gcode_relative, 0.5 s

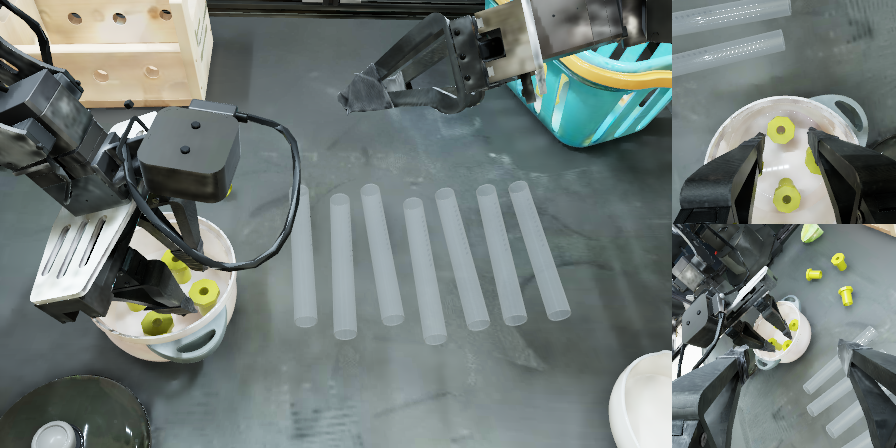R 38 -28 180, 9 91 -41, 74 -33 -58, 65. L -27 106 48, -5 -45 -89, -100 10 0, 32. Camera -266 1 426, 62 -2 -78, 0 -100 2

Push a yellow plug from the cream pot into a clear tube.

T2 G91 G1 X0.1 Y-5.4 Z-11.3 A1.5 B-0.5 C0.2 S30.9
